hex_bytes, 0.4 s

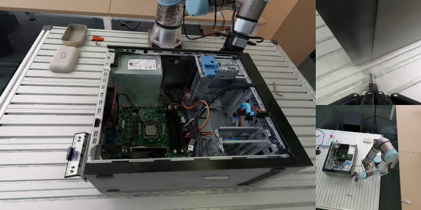R 307 468 514, -12 94 -32, -94 0 34, 2. Camera 483, 8 80 59, 99 -10 0

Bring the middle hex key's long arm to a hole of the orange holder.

83580176E80A8027FAFEE
